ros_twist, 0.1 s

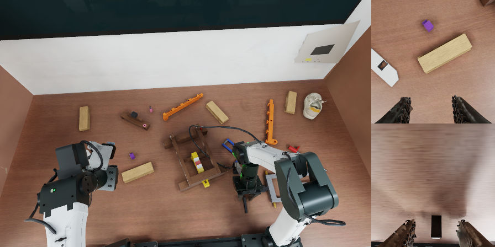R 164 -199 18, -50 0 -87, -1 -100 0, 35. L 248 280 222, 42 -7 -90, -17 -98 0, 37. Camera 57 43 865, 48 -3 -88, -7 -100 -1

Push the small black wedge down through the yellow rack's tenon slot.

right_twist: {linear: {x: -0.004, y: -0.002, z: 0.000}, angular: {x: 0.00, y: 0.00, z: 0.00}}
right_gripper: {position: 0.034}
left_twist: {linear: {x: 0.000, y: 0.000, z: 0.000}, angular: {x: 0.00, y: 0.00, z: 0.03}}
left_gripper: {position: 0.037}
